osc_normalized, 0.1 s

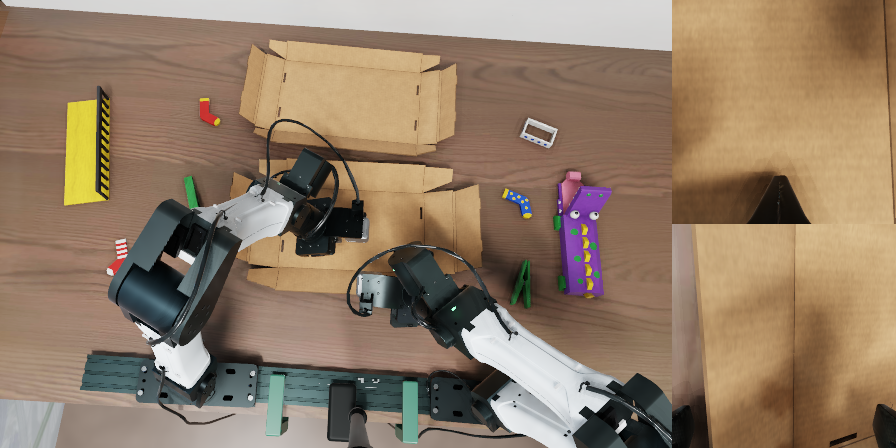R 199 -88 40, 39 24 -89, 91 2 40, 83. L 275 31 17, 0 -47 -88, -100 0 0, 0. Camera 10 23 925, 31 1 -95, 6 -100 1

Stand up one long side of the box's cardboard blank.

[0.014, -0.003, -0.006, 0.000, 0.000, 0.000, -0.66, 0.002, 0.000, 0.000, 0.000, 0.000, 0.000, 1.00]
